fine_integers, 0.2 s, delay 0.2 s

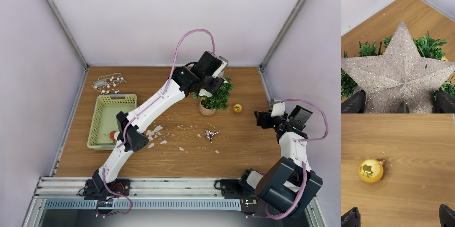R 309 -416 136, 81 8 -59, 9 -100 -1, 64. L 391 -162 279, 59 -52 -62, -68 -74 -3, 58. Camera -112 19 849, 51 0 -86, 0 -100 0
30909,-41571,13605,-27558,-1196,-14046,6363,39139,-16200,27850,24040,-9583,11859,5805

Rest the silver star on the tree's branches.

30912,-41557,13604,-27531,-1220,-14060,6434,38434,-17288,28217,23608,-9729,11686,5196
